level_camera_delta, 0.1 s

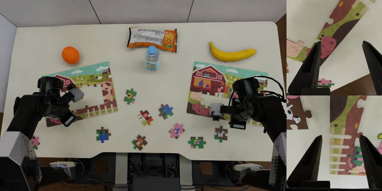R 301 807 73, 0 100 0, 14 0 99, 54. L -331 784 79, 0 100 0, 72 -1 -70, 59. Camera 849, -5 98 19, 100 5 0

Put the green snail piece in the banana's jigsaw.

R474499480500495500499 L500500500500500500499
